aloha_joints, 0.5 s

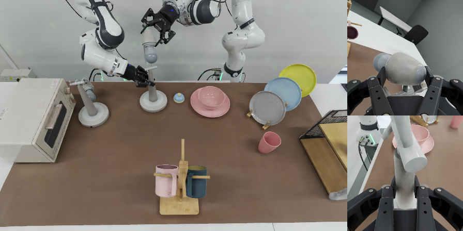R joints 35 -32 -14 -162 66 131 -116, 303 -117 161, -6 82 -56, 100 8 1, 32. L joints 4 -46 -61 -137 -11 183 -68, 337 -112 432, 83 -51 -23, -30 -74 60, 69. Camera 1044 -46 887, -59 4 -81, 3 100 3
[0.061, -0.807, -1.062, -2.388, -0.187, 3.199, -1.194, 0.79, 0.608, -0.566, -0.239, -2.819, 1.150, 2.283, -2.031, 0.37]

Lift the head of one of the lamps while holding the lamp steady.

[0.098, -0.935, -1.092, -2.420, -0.195, 3.234, -1.230, 0.34, 0.607, -0.562, -0.234, -2.814, 1.154, 2.282, -2.020, 0.00]
